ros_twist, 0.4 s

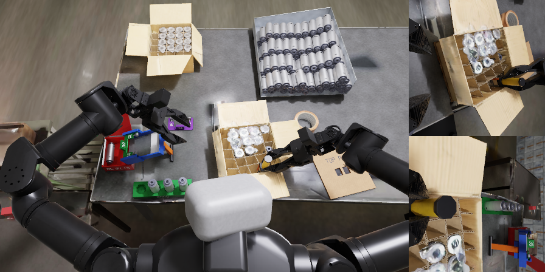R 363 -176 146, -12 79 -60, 99 14 -1, 22. L 443 107 240, -11 -70 -70, -98 18 -3, 55. Camera -38 29 1153, 46 2 -89, 1 -100 -1

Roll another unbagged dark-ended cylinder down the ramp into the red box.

right_twist: {linear: {x: 0.001, y: 0.002, z: 0.115}, angular: {x: 0.01, y: 0.00, z: 0.03}}
right_gripper: {position: 0.000}
left_twist: {linear: {x: -0.001, y: -0.012, z: 0.006}, angular: {x: -0.07, y: 0.06, z: 0.07}}
left_gripper: {position: 0.056}
